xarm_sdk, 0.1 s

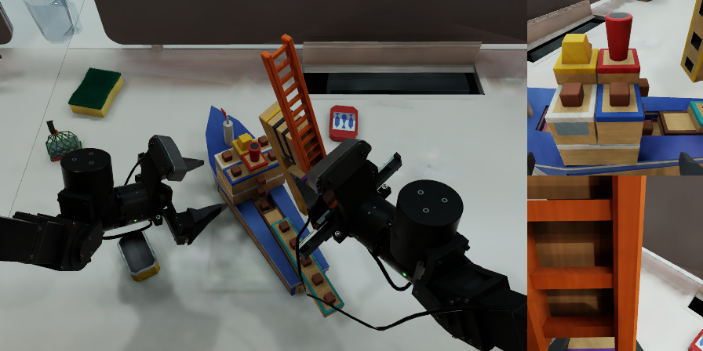R 362 -55 203, 74 65 -18, 67 -71 21, 31. L 410 89 97, 47 -84 -26, -87 -49 0, 88. Camera -3 -8 719, 57 2 -82, 3 -100 0
right.set_servo_cartesian([362.5, -54.9, 203.3, 131.0, -74.0, 91.4])
right.set_gripper_position(299)
left.set_servo_cartesian([409.9, 88.7, 96.7, 179.8, -74.9, -60.7])
left.set_gripper_position(842)

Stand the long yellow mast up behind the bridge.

right.set_servo_cartesian([365.2, -37.6, 210.4, 121.3, -84.5, 93.3])
right.set_gripper_position(0)
left.set_servo_cartesian([409.9, 88.6, 96.6, 179.8, -74.9, -60.7])
left.set_gripper_position(850)
